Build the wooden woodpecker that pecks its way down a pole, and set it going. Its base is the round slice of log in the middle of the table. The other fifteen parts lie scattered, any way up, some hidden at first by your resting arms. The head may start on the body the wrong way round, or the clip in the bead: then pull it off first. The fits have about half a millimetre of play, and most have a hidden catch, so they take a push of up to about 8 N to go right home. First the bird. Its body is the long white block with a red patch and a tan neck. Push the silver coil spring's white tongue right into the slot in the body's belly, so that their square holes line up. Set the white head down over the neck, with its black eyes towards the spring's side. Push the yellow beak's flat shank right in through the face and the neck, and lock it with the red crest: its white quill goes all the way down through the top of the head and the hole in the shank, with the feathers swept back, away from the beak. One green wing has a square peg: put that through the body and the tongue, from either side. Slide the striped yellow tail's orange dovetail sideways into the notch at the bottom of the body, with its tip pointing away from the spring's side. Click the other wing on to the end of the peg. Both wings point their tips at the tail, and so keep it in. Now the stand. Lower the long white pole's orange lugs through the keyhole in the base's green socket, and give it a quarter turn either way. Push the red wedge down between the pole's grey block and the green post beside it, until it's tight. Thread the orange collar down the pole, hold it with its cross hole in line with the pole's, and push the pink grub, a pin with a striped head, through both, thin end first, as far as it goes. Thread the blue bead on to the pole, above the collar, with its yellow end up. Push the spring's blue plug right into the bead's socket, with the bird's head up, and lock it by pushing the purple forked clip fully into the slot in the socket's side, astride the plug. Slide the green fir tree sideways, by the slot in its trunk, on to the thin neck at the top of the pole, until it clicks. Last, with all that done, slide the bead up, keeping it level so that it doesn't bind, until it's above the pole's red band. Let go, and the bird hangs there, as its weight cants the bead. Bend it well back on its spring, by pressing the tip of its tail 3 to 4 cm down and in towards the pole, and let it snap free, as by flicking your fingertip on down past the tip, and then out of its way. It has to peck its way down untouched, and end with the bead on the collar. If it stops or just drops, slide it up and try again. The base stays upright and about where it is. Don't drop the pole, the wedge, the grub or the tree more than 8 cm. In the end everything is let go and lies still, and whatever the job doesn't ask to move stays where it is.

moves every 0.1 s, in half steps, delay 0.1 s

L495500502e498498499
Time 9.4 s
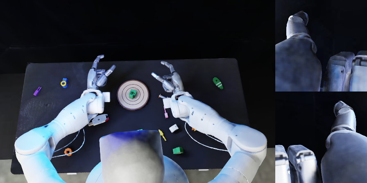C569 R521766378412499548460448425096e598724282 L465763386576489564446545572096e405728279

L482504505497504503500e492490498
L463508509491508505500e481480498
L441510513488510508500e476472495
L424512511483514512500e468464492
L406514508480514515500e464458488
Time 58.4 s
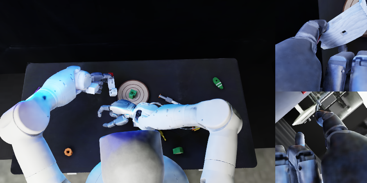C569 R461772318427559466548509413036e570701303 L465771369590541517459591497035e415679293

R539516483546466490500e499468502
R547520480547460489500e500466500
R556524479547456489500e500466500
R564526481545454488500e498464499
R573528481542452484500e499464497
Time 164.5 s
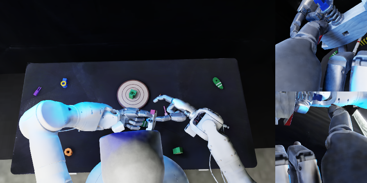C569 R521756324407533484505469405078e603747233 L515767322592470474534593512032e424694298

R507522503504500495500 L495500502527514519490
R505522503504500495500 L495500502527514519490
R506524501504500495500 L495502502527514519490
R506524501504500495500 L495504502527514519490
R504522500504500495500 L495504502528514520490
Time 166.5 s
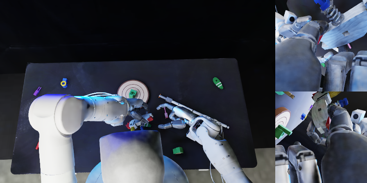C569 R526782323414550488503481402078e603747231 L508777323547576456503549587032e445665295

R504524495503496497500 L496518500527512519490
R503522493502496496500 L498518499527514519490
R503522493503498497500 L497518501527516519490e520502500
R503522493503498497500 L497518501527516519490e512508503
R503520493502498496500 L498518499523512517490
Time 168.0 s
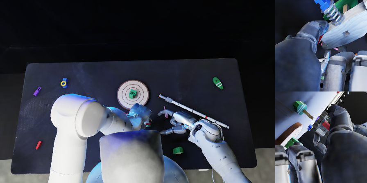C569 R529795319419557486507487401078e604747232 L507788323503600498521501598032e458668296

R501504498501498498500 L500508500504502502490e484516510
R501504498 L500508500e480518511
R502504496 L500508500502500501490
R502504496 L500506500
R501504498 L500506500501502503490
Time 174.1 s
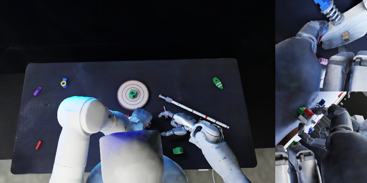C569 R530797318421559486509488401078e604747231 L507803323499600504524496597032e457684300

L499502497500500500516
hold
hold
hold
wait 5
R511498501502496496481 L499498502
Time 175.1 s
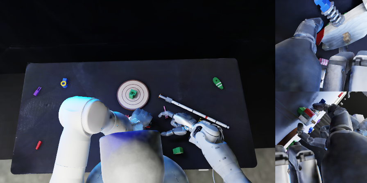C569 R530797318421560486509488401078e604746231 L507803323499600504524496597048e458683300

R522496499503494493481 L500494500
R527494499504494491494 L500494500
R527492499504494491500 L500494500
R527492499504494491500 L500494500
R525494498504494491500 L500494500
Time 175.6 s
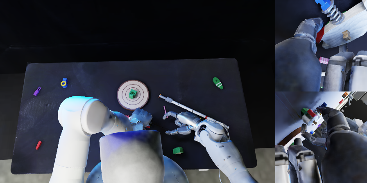C569 R536796318426565484513491401060e608743232 L507802323499600504525496597048e458682300

R525494498503494493500 L500494500
R525492498503494493500 L499496502
R527492499503494493500 L499496502
R527492499503494493500 L500494500
R527492499503494493500 L501494498
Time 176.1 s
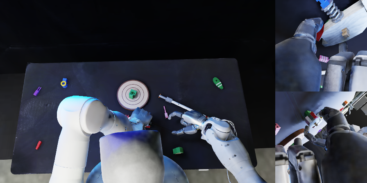C569 R543794317432571483518493402060e612738233 L507800323499600504524496597048e458681300

R527490499503494493500 L500494500
R522492499503496493500 L500496500
R522494499503496493500e519472507 L500496500
R525492498503494493500e520468509 L500494500
R529490500505494494500 L500494500
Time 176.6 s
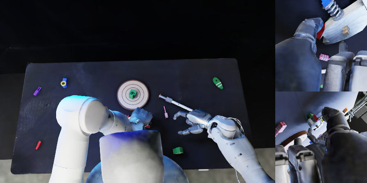C569 R550792317438576482522495403060e616732234 L507799323499600504525496597048e457680299

R526490501505494494500 L501494503
R526492501504496491500 L499494502
R527492499504496491500 L500494500
R525492498503494493500 L500496500
R524492500503494493500 L500496500
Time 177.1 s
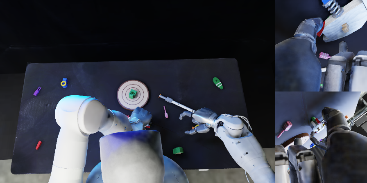C569 R557790317444581482527497404060e619726235 L507798323499600504524496597048e457679299

R526492501503494493500 L500494500
R527492499503494493500e514466508 L500494500
R527492499506494492500e514464508 L502494501
R527492499506494492500 L502494501
R527492499504494491500 L500494500
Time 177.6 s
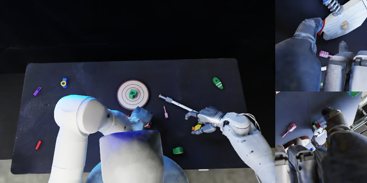C569 R564788317451586482532499405060e622719236 L507796323499600504524496597048e457678299

R515496500503496495500
R515498500503496495500 L500496500
R522498499505494489500 L501492498
R526496501506492487500 L501492498
R524498500504492491500 L500494500
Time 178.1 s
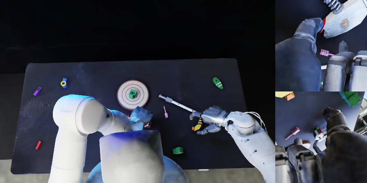C569 R570787316460590483537499407060e623714236 L507795323499600504524496597048e456677299

R522498501505494494500e506474507 L499494502
R518502499507492490500e505476509 L499492502
R517506501506492487500 L500492500
R511508501505492489500 L502492501
R511506501505492489500 L502492501
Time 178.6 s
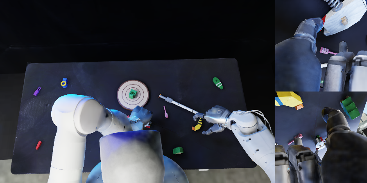C569 R575788316470594485544500410060e624710238 L507793323499600504524496597048e456675298

R509506500505494494500 L500494500
R504508500
R500510500501498498500 L500496500
R498508499 L500496500
R500508500e499496506 L500496500
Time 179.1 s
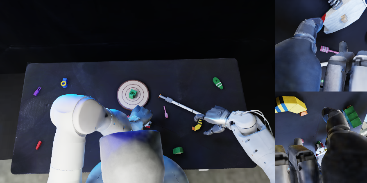C569 R577790316475596487548500412060e624711238 L507792323499600504524496597048e455674298

R500508500e501496507
R500504504502500496500
R501506503 L502498501
R500506500 L502496501
R500508500
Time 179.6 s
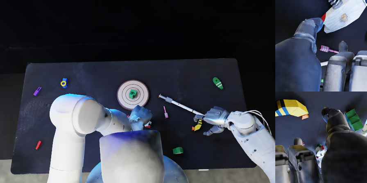C569 R577792316476596487548500412060e624711239 L507791323499600504524496597048e455674298

R499508502 L500498500
R499506502
R500506500 L500498500
R500506500501498498500 L500496500
R500506500
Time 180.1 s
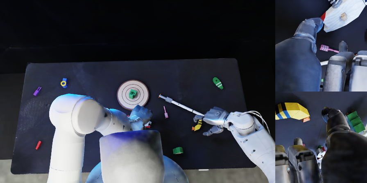C569 R577794316477596487548500412060e624712239 L507791323499600504524496597048e455673298

R498506499e501494507
Re501492507
R502498505
hold
hold
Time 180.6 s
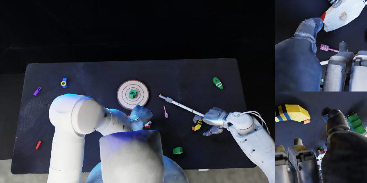C569 R577795316477597487549500413060e624712240 L507791323499600504524496597048e455673298

hold
hold
hold
R497508501500500500472
R494516504500502500472
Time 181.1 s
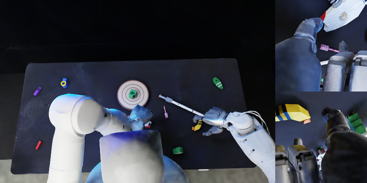C569 R577795316477597487549500413051e624712240 L507791323499600504524496597048e455673298

R493518506500502500493
R496518505
R497510503
R497508503
R497512503
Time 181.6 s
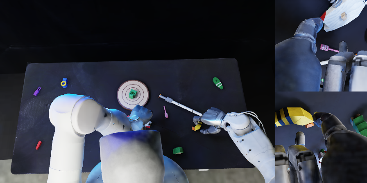C569 R575799317477597487548500412031e622716240 L507791323499600504524496597048e455673298

R497512503e498500508
R497510503e500498509
R499506506
R498508504
R497508503
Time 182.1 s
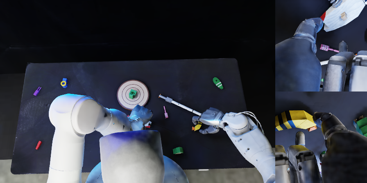C569 R575802318477597487548500412031e622717242 L507791323499600504524496597048e455673298

R497506501
R498506499
R500506500
R499508502
R497508501e501494507
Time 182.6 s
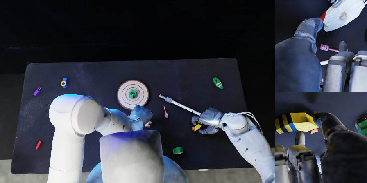C569 R574804318477597487548500412031e621719242 L507791323499600504524496597048e455673298

R498506499e501492507
R501504503
R500506500
R500506500
R500508500
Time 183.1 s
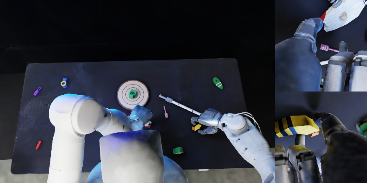C569 R574805318477597487548500412031e621718243 L507791323499600504524496597048e455673298

R498508499
R499504502
R499500502
hold
hold
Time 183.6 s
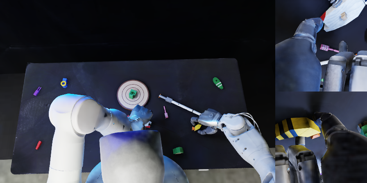C569 R574806318477597487548500412031e621719244 L507791323499600504524496597048e455673298

hold
hold
R500500500500502500469
R500500500500502500469
R500500500500500500486
R500500500500500500486
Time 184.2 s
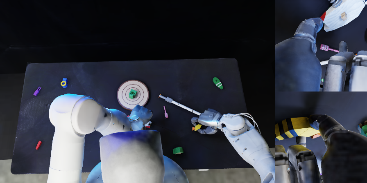C569 R574806318477597487548500412018e621719243 L507791323499600504524496597048e455673298

R500500500500500500486
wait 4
R500488500
R500476500
R502474501
R502474501
R502472501
R502484501
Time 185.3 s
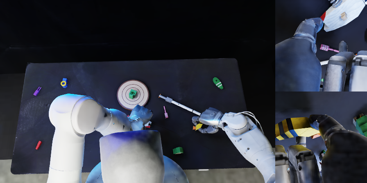C569 R574800318477596487548500412018e622715243 L507791323499600504524496597048e455673298

R502496501
hold
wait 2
L494498499494494499500e486500502
L483496499477478492500e449504505
L473490496461460480500e409510507
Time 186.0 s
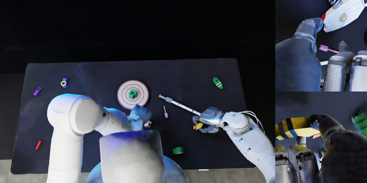C569 R574799318477597487548500412018e623714242 L506790323500600499520501598048e451673298

L471478496450450470500e385516500
L479468497448452465500e382520490
L487464500457460465500e400520483
L493472501474474475500e436514486
L497488503491490491500e477506494
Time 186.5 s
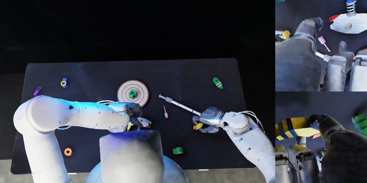C569 R574799318477597487548500412018e623714242 L501783322534587465488541591048e426677297

hold
hold
hold
hold
L500502500500500500530
L500500500500500500530
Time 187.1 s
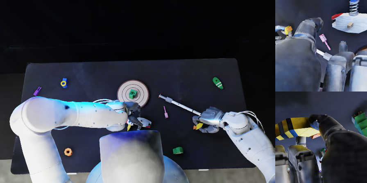C569 R574799318477597487548500412018e623714242 L501783322537586464487543589056e423678296

L500500500500500500513
hold
hold
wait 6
R478498510499502502490e497510503
R425490529501508503490e487534514
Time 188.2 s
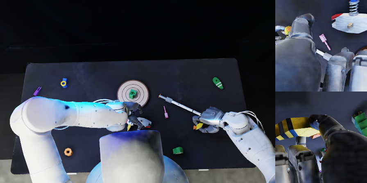C569 R573799318477596487547500412018e622715243 L501783322537586464487543589077e423678296

R374474545501514503490e476558524
R356458546502514501490e466566531
R373452536505510498490e465560532
R421464523505506498490e475538521
R471484511e489514510
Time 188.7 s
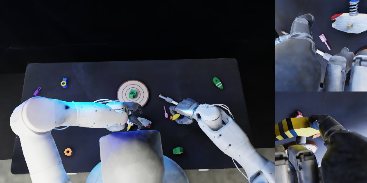C569 R543790328476597492538501407018e616728249 L501783322537586464487543589077e423678296

R495496502
hold
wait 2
R471516491497502501490e486522502
R408540471496504500490e455566501
R365544453496508500490e431594497
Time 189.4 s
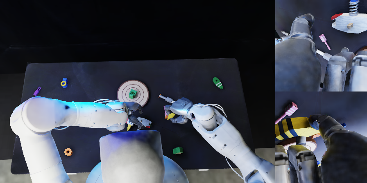C569 R535792327476597492536501407018e613733250 L501783322537586464487543589077e423678296

R390526461497508503490e440574492
R453508483e474530495
R492500498
hold
hold
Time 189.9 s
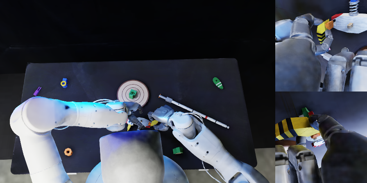C569 R518797321475596491532499405018e603745249 L501783322537586464487543589077e423678296

hold
R500504500
R500506500501500498490
R498506499
R497506501
R499504502e505492509
Re507490508
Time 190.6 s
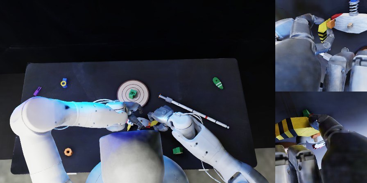C569 R518798321476597491532499405018e603745249 L501783322537586464487543589077e423678296

hold
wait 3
R500502500
R500504500
R500506500
R500506500
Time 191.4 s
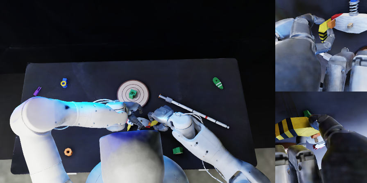C569 R518799321476597491532500405018e604744250 L501783322537586464487543589077e423678296

R498506499e505490509
R498506499e507490510
R502504501
hold
hold
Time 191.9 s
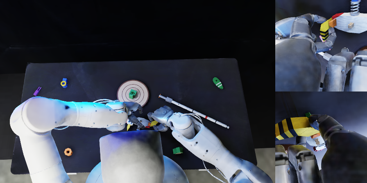C569 R518800321476597491532500405018e604743251 L501783322537586464487543589077e423678296

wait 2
R500504500
R500508500
R500508500
R498506499
R498506499
R498508499
